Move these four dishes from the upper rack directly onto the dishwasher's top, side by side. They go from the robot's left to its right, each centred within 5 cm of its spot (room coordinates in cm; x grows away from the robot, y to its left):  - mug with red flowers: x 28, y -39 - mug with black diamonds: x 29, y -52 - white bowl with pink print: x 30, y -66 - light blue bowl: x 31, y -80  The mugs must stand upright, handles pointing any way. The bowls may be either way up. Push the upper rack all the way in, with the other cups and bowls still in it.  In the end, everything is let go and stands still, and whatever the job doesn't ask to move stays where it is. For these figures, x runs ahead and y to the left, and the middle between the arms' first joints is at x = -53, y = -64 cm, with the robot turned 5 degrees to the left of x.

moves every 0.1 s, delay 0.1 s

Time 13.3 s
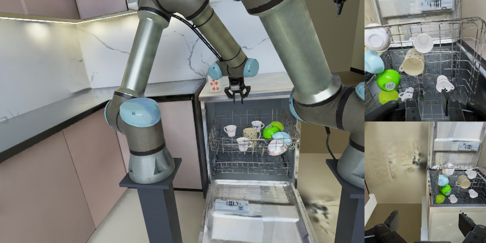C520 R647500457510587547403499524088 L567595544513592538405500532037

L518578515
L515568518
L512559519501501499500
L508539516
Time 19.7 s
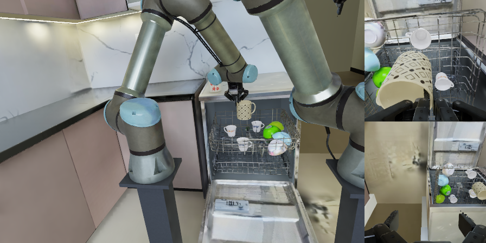C520 R647500457510587547403499524088 L565592547514590540406500533007

L492419508
L492420511
L495431528
L497441541
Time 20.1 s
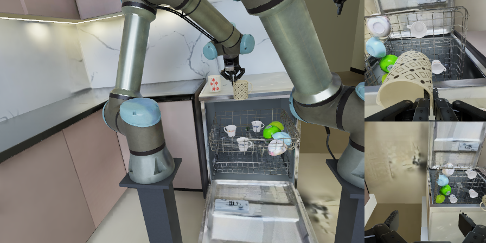C520 R647500457510587547403499524088 L563564550514590540406500533007

L501465562
L503482572
L505500579
L505506577
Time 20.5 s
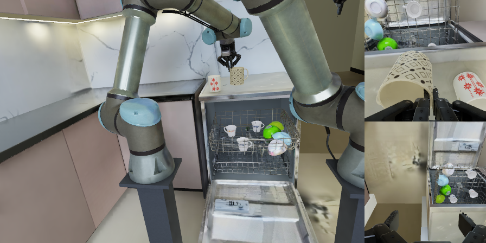C520 R647500457510587547403499524088 L563550572514590541406500533007

L504519559
L503526544
L501532522
L500529513
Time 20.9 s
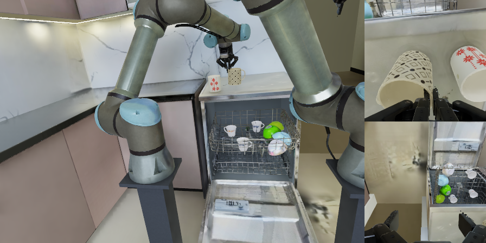C520 R647500457510587547403499524088 L565556592514590540406500533007

L499523503
L498518501
L499510500
L499506500
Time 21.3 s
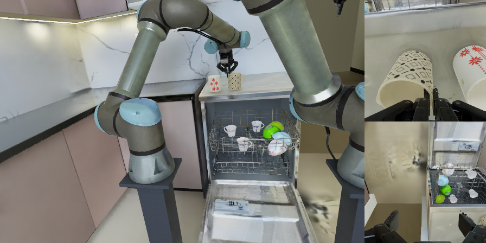C520 R647500457510587547403499524088 L565562594514590541406500533007

L499503500499500500530
L499503500499500500530
L499503501499500500530
L499503501500499501519
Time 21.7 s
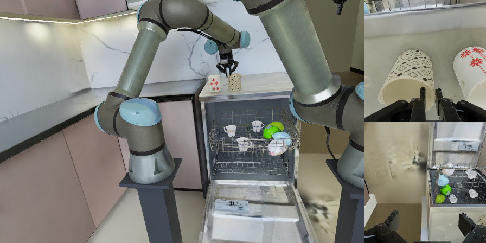C520 R647500457510587547403499524088 L565563593514590540406501533024

L499504501500499501506
L498504500
L500504500
L499504500
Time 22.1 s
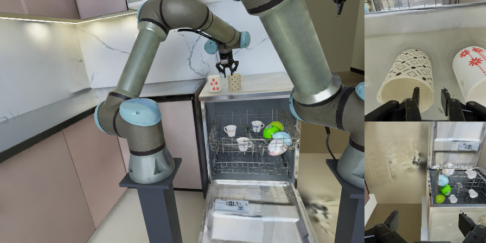C520 R647500457510587547403499524088 L565563594514591540405500532036

L500503500
L499503500
L500503500
L500503500
L500503500
L500502500
L500502500
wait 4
R498506503 L499494497
R495512507499501499500 L498487494
R489529516496501499500 L493472486
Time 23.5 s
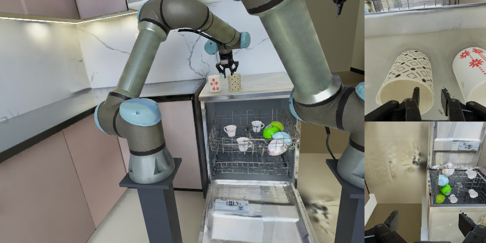C520 R647501457511587547403499524088 L565563593513591540405500532036

R484541524494502498500 L489461480
R478558533492502498500 L473463470500500500540
R475565537492503497500 L460472464500500500540
R473571539491503497500 L443482456500500500540
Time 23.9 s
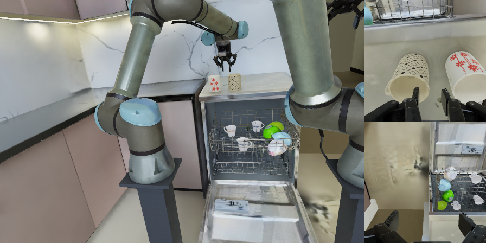C520 R641516466514590541404503526088 L559552585513591540405500532043

R473571539492503496500 L436482454500500499538
R472571539491503496500 L432484451500500499525
R472571539491503496500 L432483451500500499512
R473570539491503497500 L433484451
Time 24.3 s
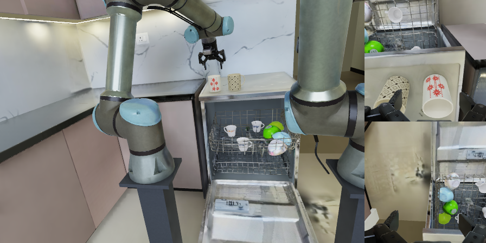C520 R631542481520593530405511529088 L537546569513591540405500532087

R473571539492503497500 L432484451
R473570539492503497500 L440486456
R473570540491503496500 L446487461
R473569540491503496500 L464491474
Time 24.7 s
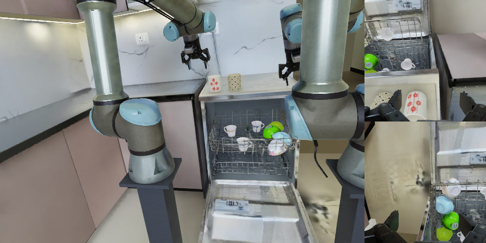C520 R622567495525595519407518531088 L514541552514591540405500532088

R473570540491503496500 L474494482
R473570540492503496500 L489498492
R473570540492503496500 L494499496
R474570539492503497500
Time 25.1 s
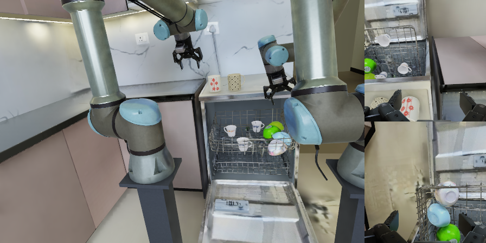C520 R612592509530595508409526532088 L506539546514591540405500532088

R474571538491503497500
R483576532492502497500
R489579527493502497500
R502574515496501498500
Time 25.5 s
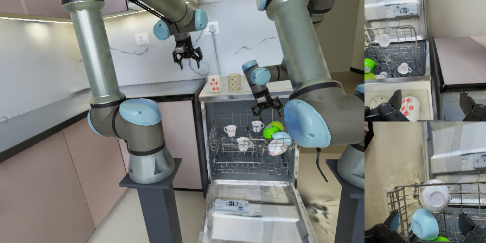C520 R604618522534594497411533532088 L506539546514591540405500532088

R507565509497501499500
R511545501
R510531501
R505513500
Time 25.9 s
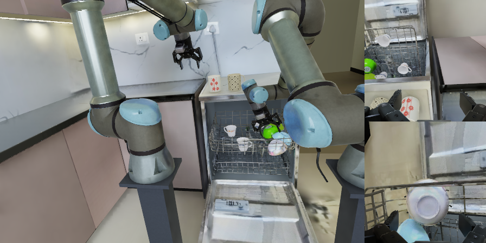C520 R606639525535593494412535532088 L506539546514591540405500532088

R502506500
R501500500
hold
R502507500
R504514500499501500500
R507520500
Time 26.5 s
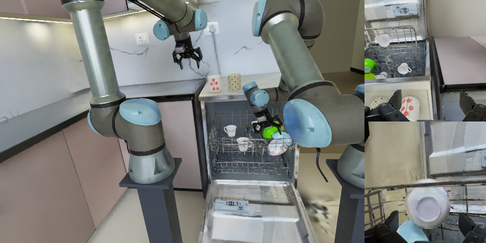C520 R607643525535593493412535532088 L506539546514591540405500532087

R508520500
R508520499
R507520499
R507518499
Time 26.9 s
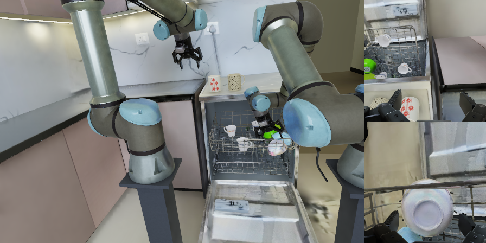C520 R609650525535593492412536532088 L506539546514591540405500532087

R506516499
R506512499
R505511499
R503506499
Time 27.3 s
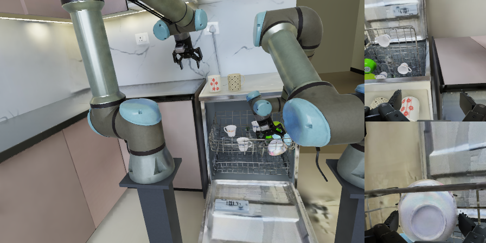C520 R611655524535593492412536532088 L506539546514591540405500532087

R501503499
R501500500499500500460
R501500500499500500460
R500500500500500500460
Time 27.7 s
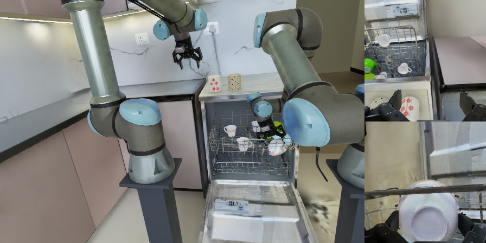C520 R612656524535593492412536532086 L506539546514591540405500532087

R500501500500500500460
R500501500500500500460
hold
hold
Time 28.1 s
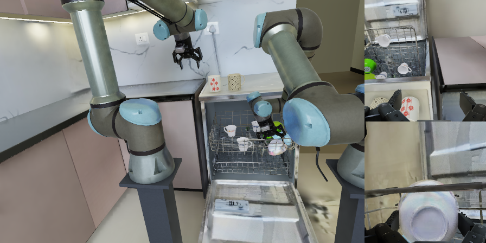C520 R612656524535593492412536532085 L506539546514591540405500532087

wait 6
R499495500
R498490500
R497481501
R496474503
R495466506
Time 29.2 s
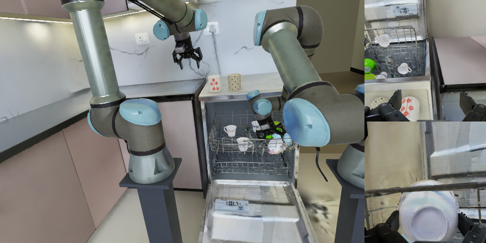C520 R611652524535593491412536532085 L506539546514591540405500532087

R494461508
R495466508
R497474507
R499487504
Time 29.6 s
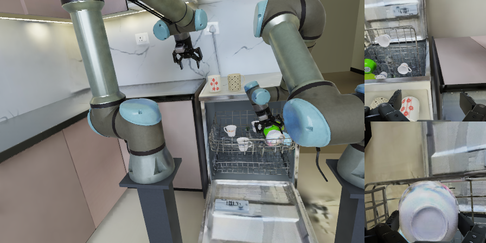C520 R610641526535593491412536532085 L506539546514591540405500532087

R499493502
R499498501
R499498501
R499498501
R499498501
R500498501
R500498501
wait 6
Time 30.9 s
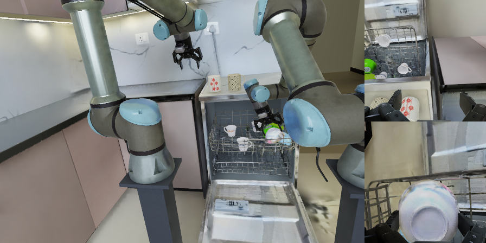C520 R609639527535593492412536532085 L506539546514591540405500532087

R499493500
R499487501500500502490
R497469502501500505490
R496457502501500507490
R494438502502500509490
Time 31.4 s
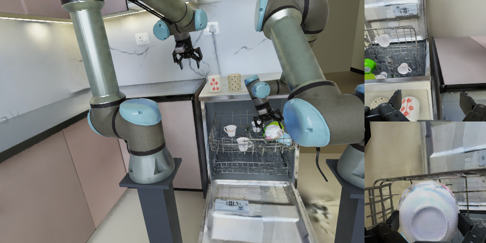C520 R608632528532595492411533532085 L506539546514591540405500532087

R493429503501500511490
R492422503502500512490
R493421504502500512490
R493421504502500512490
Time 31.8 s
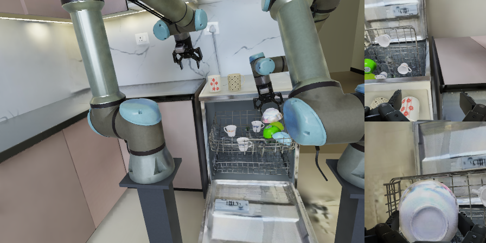C520 R606607529519598494407520532085 L506539546514591540405500532087

R493420505502500512490
R494423513502500511490
R496426521502500511490
R501442541501500509490
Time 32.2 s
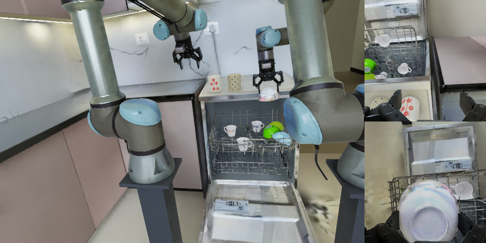C520 R603578532504600496406505533085 L506539546514591540405500532087

R504456553501500508490
R509480569501500504490
R512495573
R513507575
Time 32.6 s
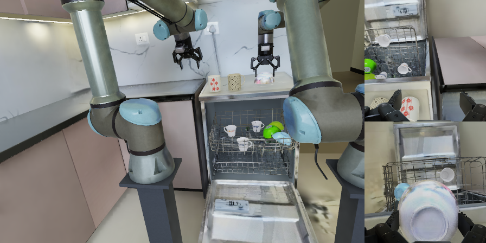C520 R604563552496600498406497533085 L506539546514591540405500532087

R512509572
R509519555
R506528540
R503533518
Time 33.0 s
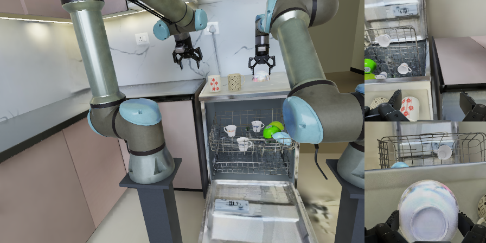C520 R609566576496600498406497533085 L506539546514591540405500532087

R501530510
R500523502
R500518501
R499510499
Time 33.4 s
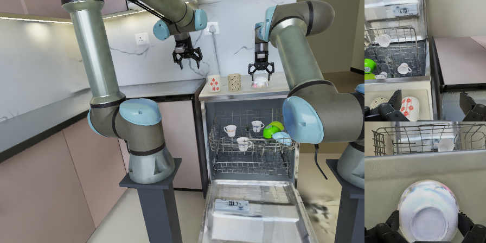C520 R609575580496600498406497533085 L506539546514591540405500532087

R499507499
R499504499499500500514
R500502500
R500502500
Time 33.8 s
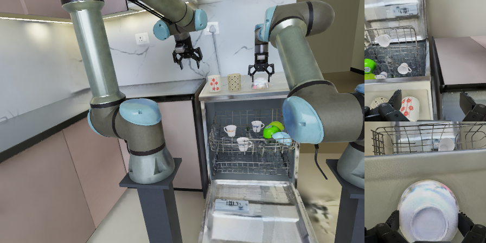C520 R609576579496600498406497533086 L506539546514591540405500532087

R500504500
R500504500
R500504500
R500503500
